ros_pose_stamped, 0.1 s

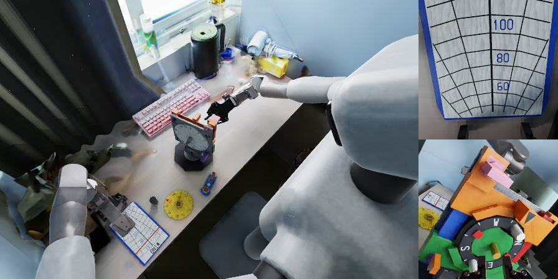R 436 -81 143, -3 100 2, 84 1 54, 18. L 449 365 16, -1 0 -100, -12 99 0, 59. Camera 91 256 798, 37 -36 -85, -69 -72 0
right_pose: {position: {x: 0.4356, y: -0.0815, z: 0.1432}, orientation: {x: -0.326, y: -0.618, z: -0.623, w: 0.351}}
right_gripper: {position: 0.0184}
left_pose: {position: {x: 0.4491, y: 0.3654, z: 0.0164}, orientation: {x: 0.058, y: -0.998, z: -0.001, w: 0.004}}
left_gripper: {position: 0.0591}

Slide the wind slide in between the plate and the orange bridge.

right_pose: {position: {x: 0.4355, y: -0.0814, z: 0.1432}, orientation: {x: -0.326, y: -0.619, z: -0.623, w: 0.351}}
right_gripper: {position: 0.0181}
left_pose: {position: {x: 0.4445, y: 0.3639, z: 0.0122}, orientation: {x: 0.059, y: -0.998, z: 0.000, w: 0.003}}
left_gripper: {position: 0.0603}
